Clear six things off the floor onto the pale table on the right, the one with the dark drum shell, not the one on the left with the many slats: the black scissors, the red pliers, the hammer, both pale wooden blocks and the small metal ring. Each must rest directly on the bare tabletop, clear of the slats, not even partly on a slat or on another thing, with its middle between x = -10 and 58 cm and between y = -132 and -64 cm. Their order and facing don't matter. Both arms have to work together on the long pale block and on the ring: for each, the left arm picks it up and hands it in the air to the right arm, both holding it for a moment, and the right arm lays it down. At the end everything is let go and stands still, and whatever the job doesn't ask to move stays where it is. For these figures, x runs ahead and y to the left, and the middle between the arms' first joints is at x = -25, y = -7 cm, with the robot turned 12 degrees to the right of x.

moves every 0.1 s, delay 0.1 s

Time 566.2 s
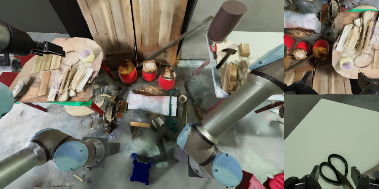C567 R743641398558580515525500403064 L410586333501589546400498506088

R494487500500507500500
R497493500
hold
hold
hold
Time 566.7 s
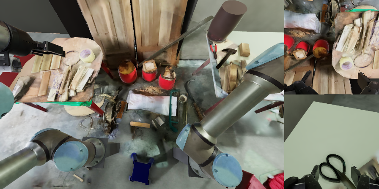C567 R741636398559581509516500401064 L410586333501589546400498507088

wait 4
L503505503499501500500
L512520512496503501500
L525542523492506503500
L537566531488509504500
L546588533485512505500
L551607528482514505500
L552621517481515507500
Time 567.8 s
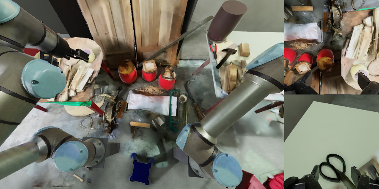C567 R741636398559581509516500401064 L424612344501595531402495519088

L549630503479516507500
L543634488479516507500
L534631473478516507500
L524623461480515507500
L514609453481514507500
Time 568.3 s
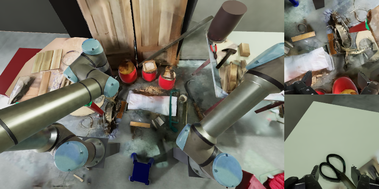C567 R741636398559581509516500401064 L443671341494600499411495545088

L505593451483512506500
L499573454485510506500
L496553462489507504500
L496531475494504503500
L498514489497502501500
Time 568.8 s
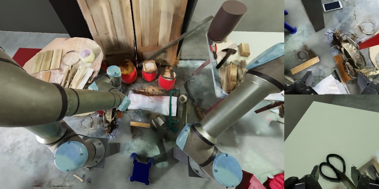C567 R741636398559581509516500401064 L445707321484596478419500559088

L500503498
hold
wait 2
L502503501
L507510503501503499500
L516521507501506498500
